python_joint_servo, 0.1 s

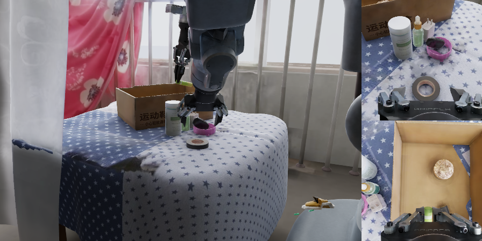R joints 54 72 -119 70 95 -33 -30, 620 -140 143, 15 16 -98, 86 -51 5, 14. L joints -27 -26 99 -118 -71 11 -7, 401 100 71, 39 -55 -74, -82 -58 0, 77. Camera 38 789 298, 50 -82 -27, -85 -52 0
right.servo_j([0.934, 1.260, -2.069, 1.223, 1.650, -0.572, -0.516])
right.gripper.move(0.014)
left.servo_j([-0.474, -0.454, 1.722, -2.054, -1.242, 0.192, -0.128])
left.gripper.move(0.077)

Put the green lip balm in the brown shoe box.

right.servo_j([0.837, 1.303, -2.093, 1.095, 1.619, -0.536, -0.603])
right.gripper.move(0.000)
left.gripper.move(0.078)
